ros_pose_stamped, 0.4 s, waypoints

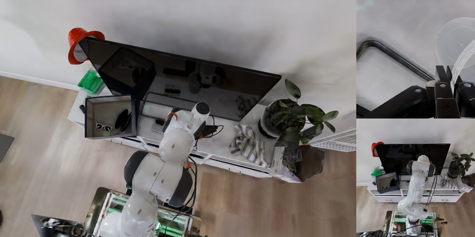R 579 -116 151, -5 8 -100, -65 75 9, 5. Camera 253 -111 1329, 30 8 -95, 27 -96 0
pose: {position: {x: 0.5794, y: -0.1160, z: 0.1509}, orientation: {x: 0.347, y: -0.937, z: -0.045, w: 0.011}}
gripper: {position: 0.0050}

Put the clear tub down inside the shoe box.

pose: {position: {x: 0.5711, y: -0.0963, z: 0.2769}, orientation: {x: 0.268, y: -0.962, z: -0.047, w: 0.015}}
gripper: {position: 0.0000}
